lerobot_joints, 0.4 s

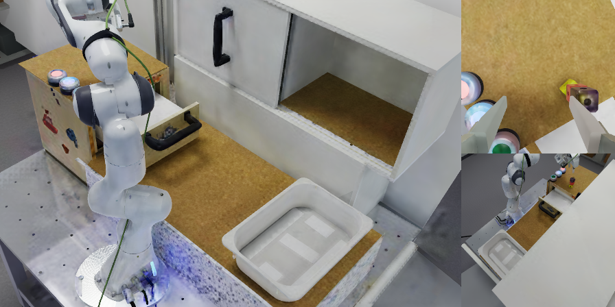R joints 35 1 27 -82 -3 95 49, 516 -285 377, 18 -15 -97, -52 -85 3, 79. Camera -920 620 1294, 49 -58 -65, -73 -68 5
{"j1.pos": 34.9, "j2.pos": 0.8, "j3.pos": 27.2, "j4.pos": -82.1, "j5.pos": -2.7, "j6.pos": 94.6, "j7.pos": 49.2, "grip.pos": 99}

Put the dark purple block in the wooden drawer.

{"j1.pos": 30.0, "j2.pos": -1.8, "j3.pos": 22.0, "j4.pos": -84.3, "j5.pos": 3.0, "j6.pos": 96.1, "j7.pos": 38.3, "grip.pos": 100}
